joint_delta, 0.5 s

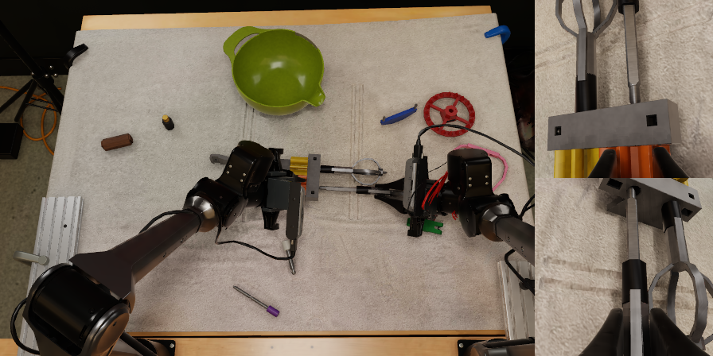R joints 7 91 -29 -5 -47 -75, 304 -136 40, 33 78 -54, 89 -7 45, 14. L joints -31 93 -44 8 19 64, 312 23 55, 32 -60 -73, -88 8 -46, 18. Camera -33 17 968, 37 6 -93, 0 -100 -7

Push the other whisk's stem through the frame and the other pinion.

R532504500465528538486 L500500500500500500482
